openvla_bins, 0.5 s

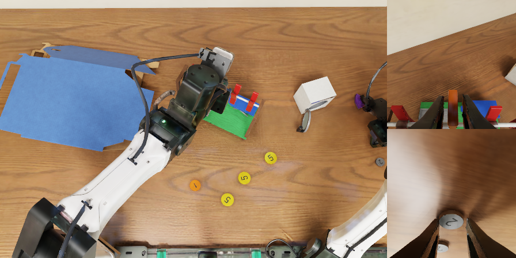R 516 36 905, 6 48 87, 95 -30 10, 28. L 57 -125 736, 40 -59 70, 89 43 -15, 20. Camera 883, 0 -32 -95

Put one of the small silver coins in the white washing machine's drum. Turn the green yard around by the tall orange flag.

129 128 128 128 128 128 41 128 128 128 128 128 128 0
